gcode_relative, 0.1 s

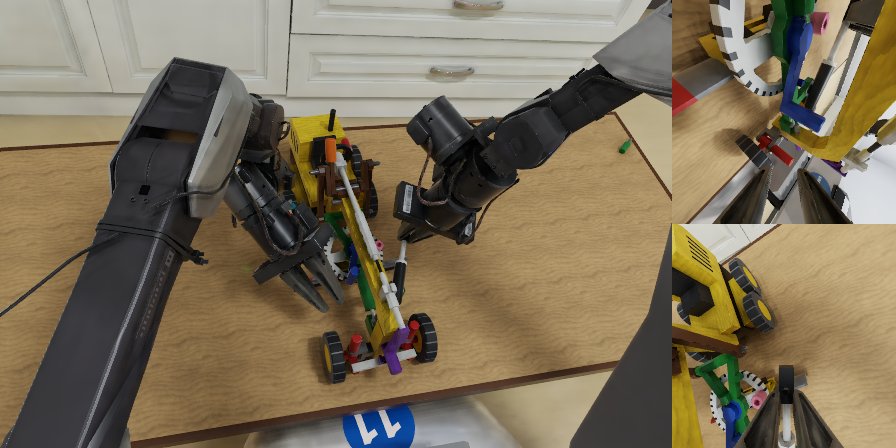R 337 -68 387, 19 23 -95, -31 -91 -28, 12. L 253 63 391, -69 -53 -49, -8 -62 78, 25. Camera -39 181 992, 54 -20 -81, -19 -97 12

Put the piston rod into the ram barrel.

T1 G91 G1 X0.0 Y4.0 Z0.1 A-0.2 B-0.2 C3.2 S0.0
T2 G91 G1 X0.0 Y0.0 Z0.0 A0.0 B0.0 C0.0 S25.7
